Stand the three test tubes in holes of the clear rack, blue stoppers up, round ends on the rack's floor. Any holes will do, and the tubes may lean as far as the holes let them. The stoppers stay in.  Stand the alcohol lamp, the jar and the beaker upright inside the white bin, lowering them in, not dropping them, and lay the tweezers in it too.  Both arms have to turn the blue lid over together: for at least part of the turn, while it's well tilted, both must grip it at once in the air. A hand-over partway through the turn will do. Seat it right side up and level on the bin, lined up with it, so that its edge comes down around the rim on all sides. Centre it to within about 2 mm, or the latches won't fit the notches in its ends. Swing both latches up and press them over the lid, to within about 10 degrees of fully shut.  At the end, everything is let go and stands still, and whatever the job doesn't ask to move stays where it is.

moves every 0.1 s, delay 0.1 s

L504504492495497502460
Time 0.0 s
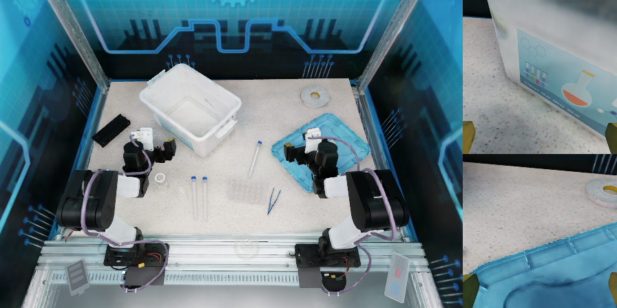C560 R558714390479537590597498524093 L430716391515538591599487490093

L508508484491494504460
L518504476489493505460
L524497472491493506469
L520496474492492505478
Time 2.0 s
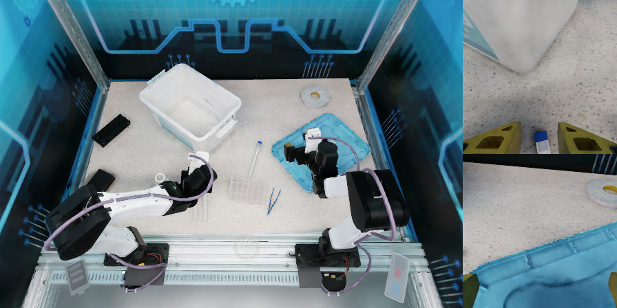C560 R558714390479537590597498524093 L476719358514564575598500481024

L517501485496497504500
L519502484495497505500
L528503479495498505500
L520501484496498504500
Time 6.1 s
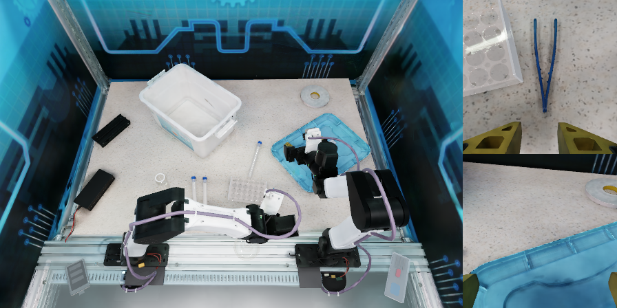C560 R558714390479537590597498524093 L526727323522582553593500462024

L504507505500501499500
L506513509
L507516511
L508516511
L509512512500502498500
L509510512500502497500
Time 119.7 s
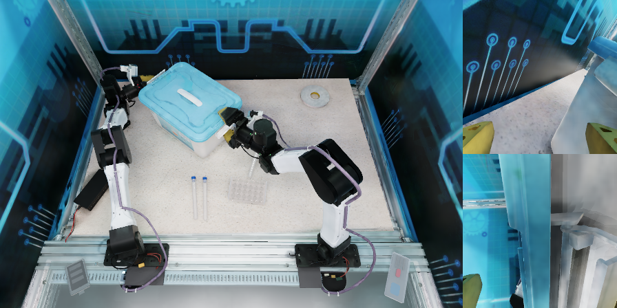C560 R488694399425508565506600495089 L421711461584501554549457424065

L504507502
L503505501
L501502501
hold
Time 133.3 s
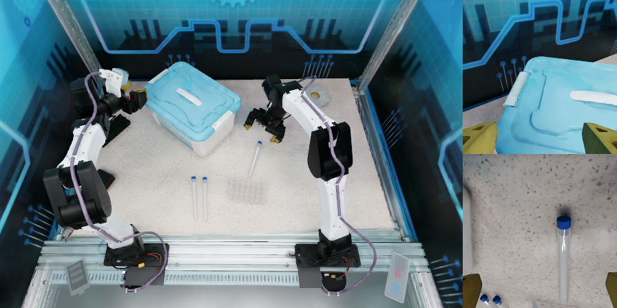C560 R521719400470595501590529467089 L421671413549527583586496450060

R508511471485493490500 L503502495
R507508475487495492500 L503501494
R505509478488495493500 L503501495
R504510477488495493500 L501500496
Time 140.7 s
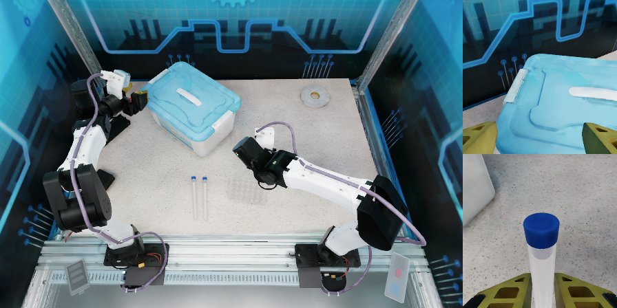C560 R520696367502562578600500497013 L421671412548528583587499450060

R505452483534499502490
R506456482533501502490
R507459480533502503490
R507471483529504504490
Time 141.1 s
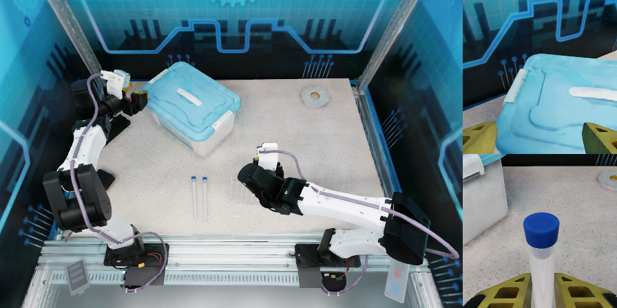C560 R520691357497540592600497505013 L421671412548528583587499450060

R508480487524505505490
R507480495518506506490
R506484500513506507490
R504486504509505507490
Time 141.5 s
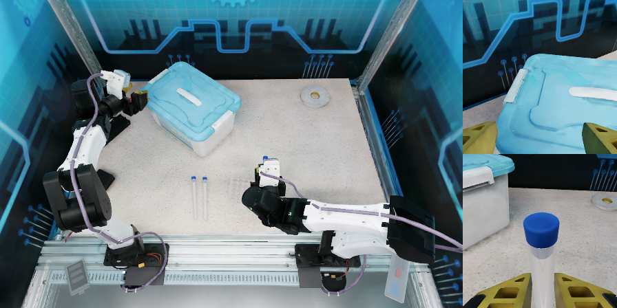C560 R521692352497525597600495504013 L421671412548528583587499450060

R503493503507504506490
R502496503505503504490
R501497503504503503490
R500497503504503503490
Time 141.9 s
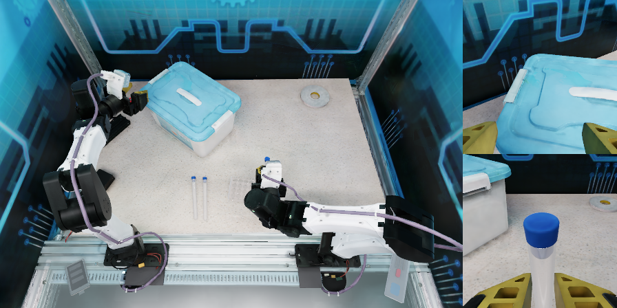C560 R522694352498523597600498503013 L421671412548528583587499450060

R501497503504503503490
R501498502504503502490
R501497502504502502490
R500494502504502503490
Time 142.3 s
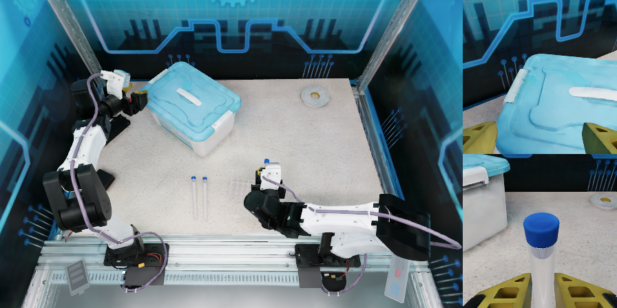C560 R522697352498523597600498502013 L421671412548528583587499450060

R500491502504502503490
R500489503503502503490
R500489502503502502490
R500490502503502501490
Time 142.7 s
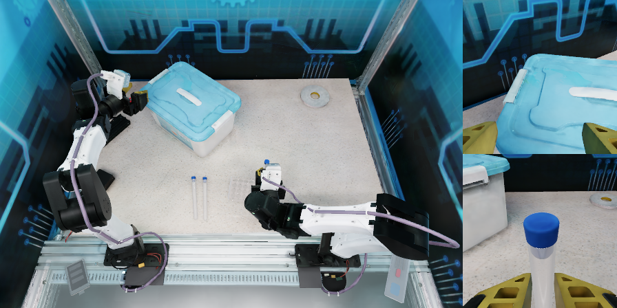C560 R522697352498522597600499503013 L421671412548528583587499450060

R500490502503502501490
R500490502503502502490
R500492502502502502490
R499493502
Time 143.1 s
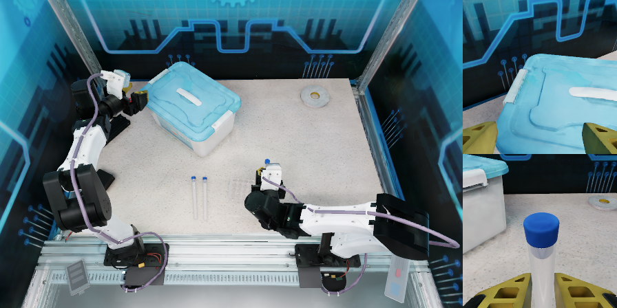C560 R523696353499520598600498501013 L421671412548528583587499450060

R499494501
R498495501
R497495501
R498496501
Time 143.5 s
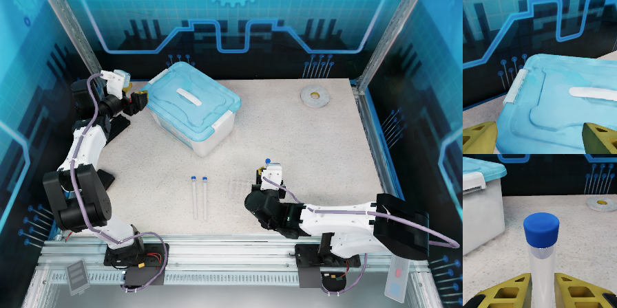C560 R523695353500520598600499500013 L421671412548528583587499450060

R499498501
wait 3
R499505501
R499509502
R499513502
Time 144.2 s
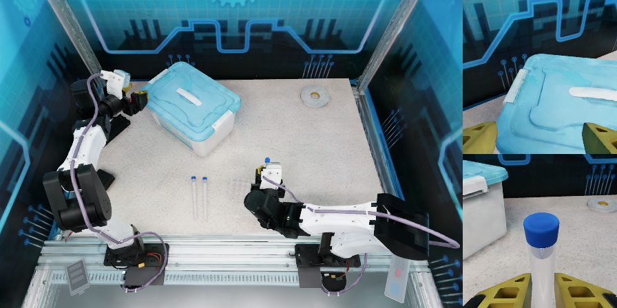C560 R522695353500519598600500500013 L421671412548528583587499450060

R499517501
R501519500
R503521499
R504522499
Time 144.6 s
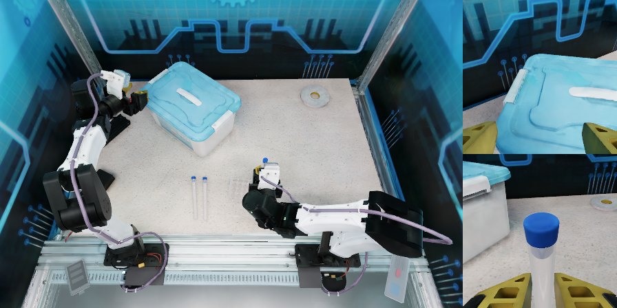C560 R520697353499519598600502500013 L421671412548528583587499450060

R504521499499499498490
R504522499
R505523499
R505522498499499497490
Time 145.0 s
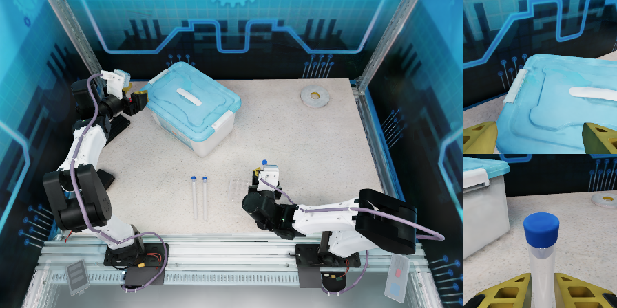C560 R520700354499518598600503500013 L421671412548528583587499450060

R505521498499499497490
R506523498498499496490
R507524497497499495490
R508524497497499494490
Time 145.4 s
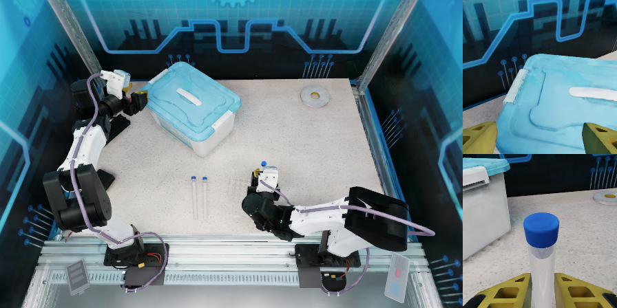C560 R520703354499518598600504500013 L421671412548528583587499450060

R507519497498499496490
R507516498498499497490
R507514498498499497490
R507513498498499497490
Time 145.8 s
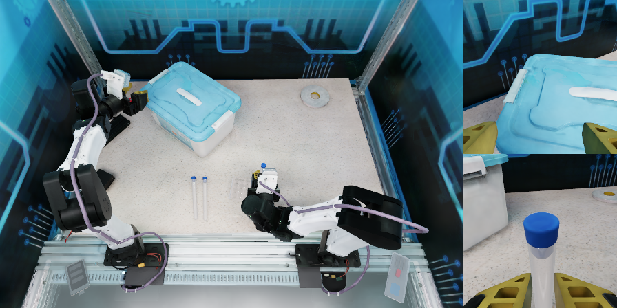C560 R520704354499518598600503500013 L421671412548528583587499450060

R507513498498499496490
R507513498498499496490
R506511498498499496490
R503507499498499498490
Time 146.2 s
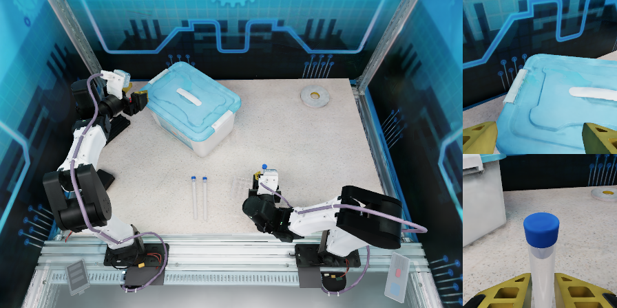C560 R522707353500519598600501500013 L421671412548528583587499450059

R500504499
R499502500
R500502500
hold
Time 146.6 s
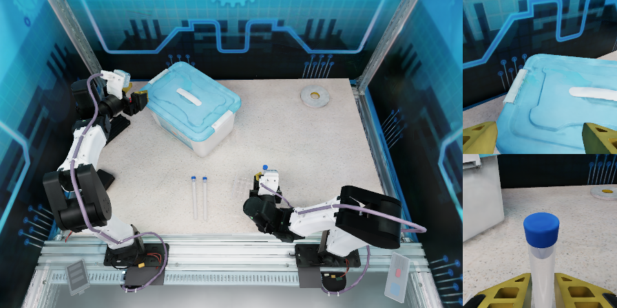C560 R522707353500519598600501500013 L421671412548528583587499450059

R500502499
R500502499
R500502499
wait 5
R500501500500499499522 L502509493494498499474
R500501500500500499522 L504519486488495498474
R501501500500500499517 L510528476481494498486
R501497501 L513536466475492497500
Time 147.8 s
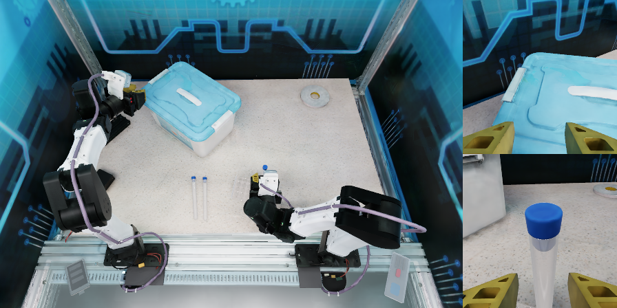C560 R521708353498521598600499502034 L423674410548532581587496450034

R500496501 L510529466477492498500
R500496501 L509528463477491498500
R500496501 L509531461475490499500
R500496501 L508531464477491499500
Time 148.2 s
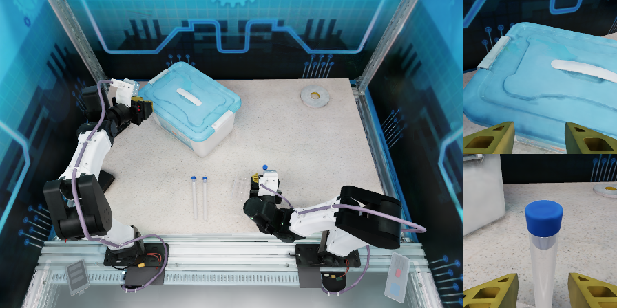C560 R521709353498521598600499502034 L428681402546546576588486455034

R505496492501503499500 L509532462476491499500
R510496483501505497500 L509533459475490499500
R511495482501505497500 L507529462478491499500
R511488478502504499500 L507529459478490499500
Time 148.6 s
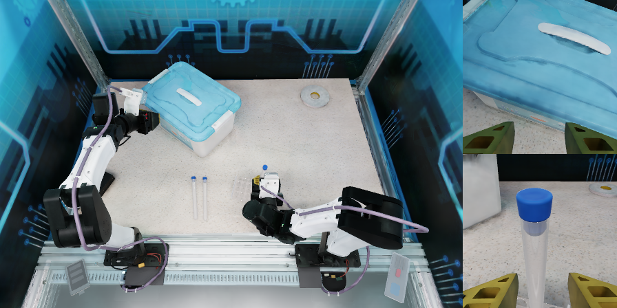C560 R523709349500522598600495501034 L434688394544559568590478462034

R511483476503504500500 L506530457477489500500
R510482477503504501500 L506528459479490500500
R510477477503504501500 L507529456478490501500
R513474477504504500500 L506531454477489501500
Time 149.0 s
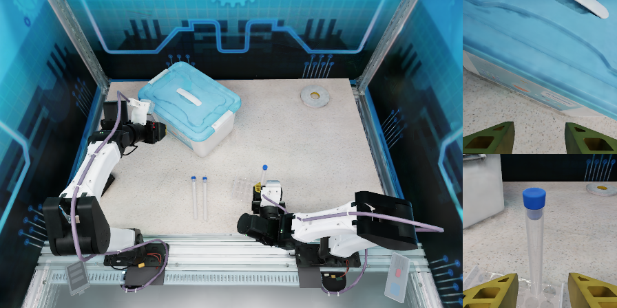C560 R523706342500522598600499500034 L438694385541569560591472471034

R513473478504502499500 L504529456478489501500
R512477480504501496500 L505530454477489502500
R511481480503501492500 L505531453477489502500
R507482484503500492500 L504528456479490502500
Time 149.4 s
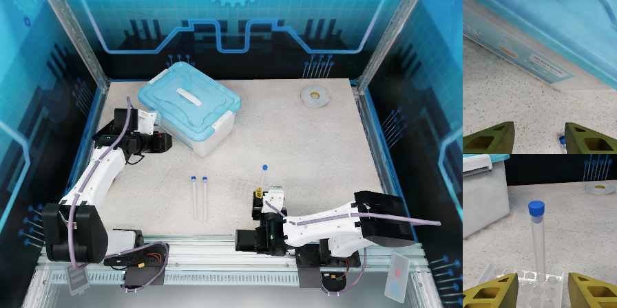C560 R522700335499522598600501500034 L443701375538578550592467481034

R505482484502497488500 L505530455477490503500
R505482484501495483500 L506530455475491503500
R503485487500495484500 L504525461479492503500
R504480488498493487500 L504526460477493504500
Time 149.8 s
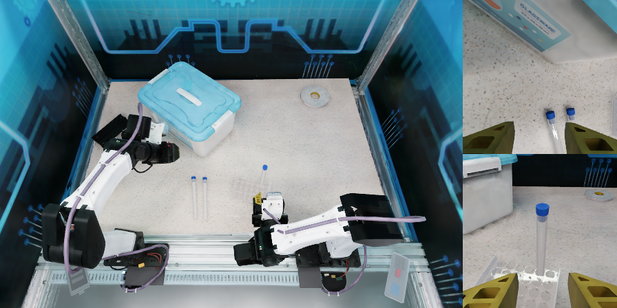C560 R521697330496521598600493506034 L448706366537585538593464489034

R507475489496491491500 L506529459474493505500
R509466494495489497500 L511532456470494506500
R511460502495490500500 L513533455468495507500
R514462513496495499500 L510527461471494508500
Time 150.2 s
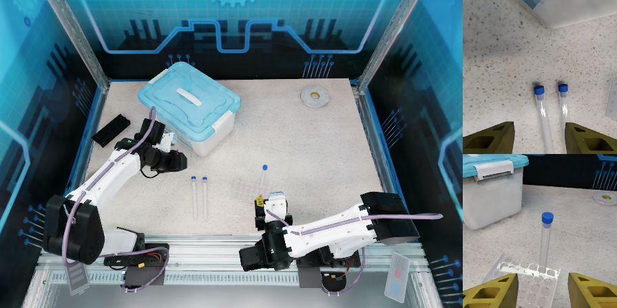C560 R523688328487525596599497514034 L454714357536592518593464498034

R514468520498500496500 L508520467475494508500
R511473523499502493500 L506515472479494508500
R510473524499503495500 L504517474481495508500
R510471525499504499500 L502519475483495508500
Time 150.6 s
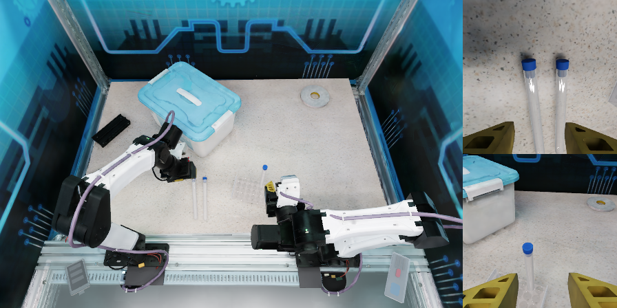C560 R530680336492527596599495510034 L460720351533595503594467505034

R509469525500504502500 L500519476485496508500
R504472520 L498515479487496507500
R501477517501500503500 L495510483490497506500
R501481514501499503500 L492506486492497505500
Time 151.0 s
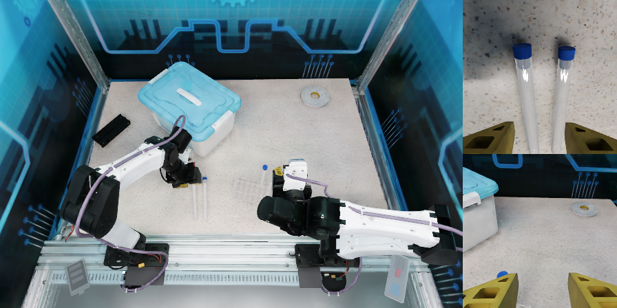C560 R535674343500528596600495502034 L463725348530595495595471509034

R501484513502499504500 L491504487493497505500
R501487511502498504500 L492503487494498505500
R500490510502498504500 L491503487494498505500
R499494508501498503500 L491503487494498505500
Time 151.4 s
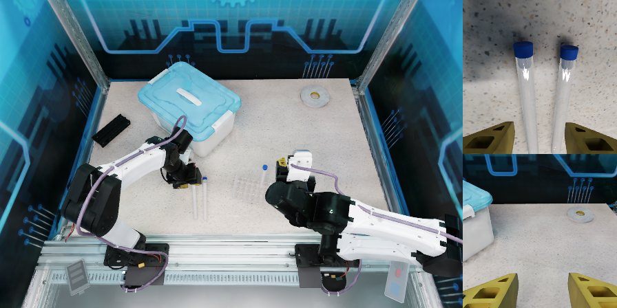C560 R538670347501526597600497499034 L463725348530595495595471510034

R499496507501498503500 L491503488494498504500
R499496507501498503500 L492503489495499504500
R500496507501498503500 L493503490496500504500
R499495505501498503500 L494502493497500503500
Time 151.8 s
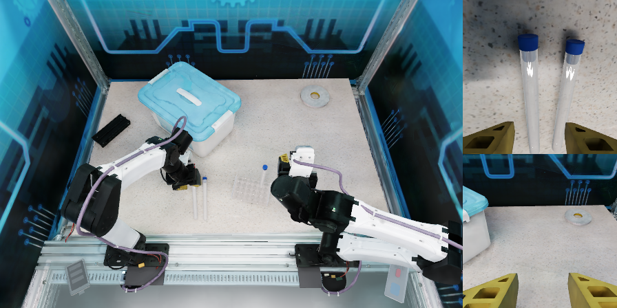C560 R539669350503526597600497498034 L462725346528596492596473512034

R496496503501497503500 L496502496
R495497501501497503500 L498502498
R496498501501497503500 L499501499
R496498500501498504500
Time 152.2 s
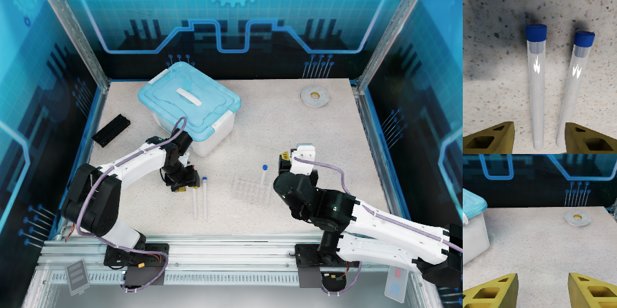C560 R539669350502525597600496499034 L461726345527596490596475512034

R497498500501498504500
R497498500501498503500
R497499500
hold
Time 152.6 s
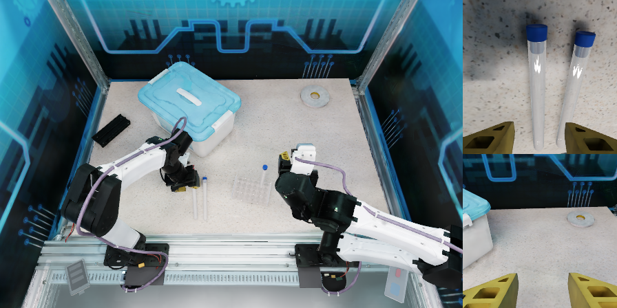C560 R539668350500525597600499500034 L461726345526596490596475512034

hold
hold
hold
hold
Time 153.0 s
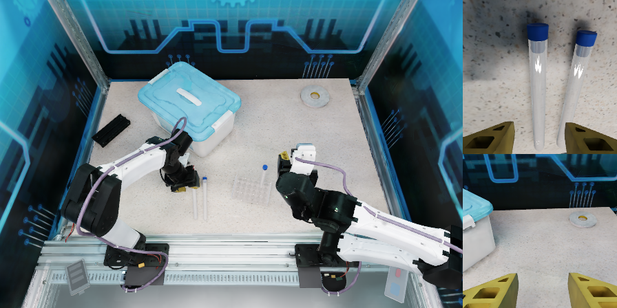C560 R538668350499524597600500501034 L461726345526596490596475512034

L502508500
L503515501501499501500
L504516502
L506513506503499500500
L508509509505499498500
